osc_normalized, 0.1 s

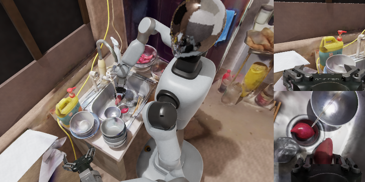R 464 -88 -120, 7 22 -97, 88 45 17, 48. L 300 457 242, 88 -38 -28, -40 -92 -1, 102. Camera -116 578 1039, 33 -54 -77, -86 -51 -1

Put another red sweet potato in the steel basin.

[-0.001, -0.005, 0.036, 0.000, 0.000, 0.000, 0.92, 0.000, 0.000, 0.000, 0.000, 0.000, 0.000, -1.00]
